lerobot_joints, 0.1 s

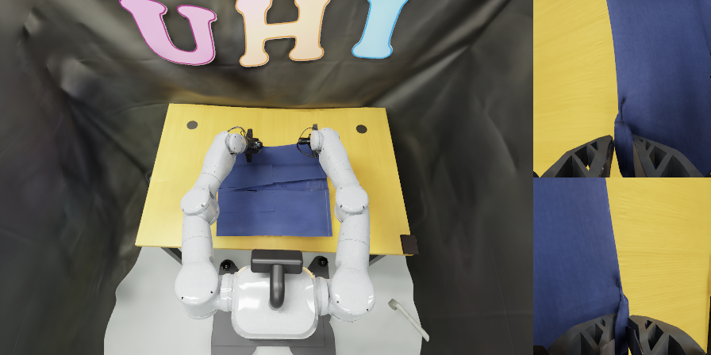R joints -8 -77 -9 -28 12 8 43, 719 -174 105, 55 8 -83, 83 3 55, 10. L joints 16 -77 -17 -29 -4 -5 -48, 691 74 89, 45 -47 -76, -86 0 -51, 10. Camera -94 22 1266, 47 1 -88, 3 -100 1
{"right_j1.pos": -7.8, "right_j2.pos": -77.1, "right_j3.pos": -8.7, "right_j4.pos": -28.1, "right_j5.pos": 11.5, "right_j6.pos": 8.5, "right_j7.pos": 43.1, "right_grip.pos": 12, "left_j1.pos": 16.2, "left_j2.pos": -76.6, "left_j3.pos": -16.5, "left_j4.pos": -28.7, "left_j5.pos": -3.7, "left_j6.pos": -5.2, "left_j7.pos": -48.2, "left_grip.pos": 13}

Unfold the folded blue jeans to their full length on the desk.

{"right_j1.pos": -7.9, "right_j2.pos": -76.8, "right_j3.pos": -8.7, "right_j4.pos": -28.7, "right_j5.pos": 11.6, "right_j6.pos": 8.7, "right_j7.pos": 43.1, "right_grip.pos": 0, "left_j1.pos": 16.4, "left_j2.pos": -76.4, "left_j3.pos": -16.4, "left_j4.pos": -28.9, "left_j5.pos": -3.5, "left_j6.pos": -4.9, "left_j7.pos": -48.1, "left_grip.pos": 0}
